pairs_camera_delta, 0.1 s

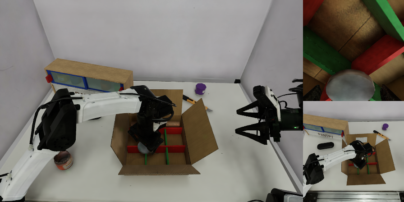R 261 58 545, -86 8 51, -36 61 -70, 78. L -23 174 731, -2 75 66, 73 46 -51, 82. Camera 678, 2 -74 -67

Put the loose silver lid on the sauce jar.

R: grip=+1 | L: position x=+0 y=+1 z=+1 rotation rx=+0.6 ry=+0.1 rz=-0.1 grip=+1
